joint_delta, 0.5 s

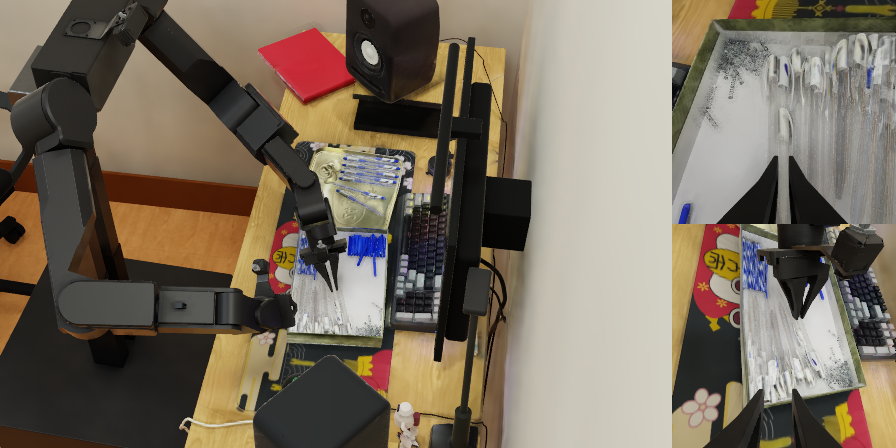R joints -37 52 43 -77 5 58 -19, 456 -279 103, 29 71 -65, 91 0 41, 21. L joints 43 4 -54 51 15 -25 -36, 522 -146 30, 37 -56 -75, -92 -33 -20, 8. Camera 788 -1496 1726, -13 66 -74, 98 19 0

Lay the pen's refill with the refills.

R500500500500500500500501 L502502496495496504506510
